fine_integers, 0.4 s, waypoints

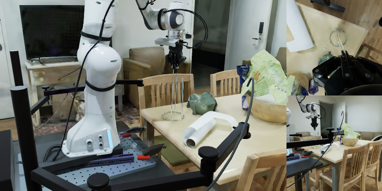R 497 253 266, 0 0 -100, -27 96 0, 5. Camera -256 -889 571, 42 85 -31, 90 -44 0
49711,25252,26612,-4256,31124,-15,459

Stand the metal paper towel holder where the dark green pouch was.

49667,25200,26743,-4392,31104,-13,4661
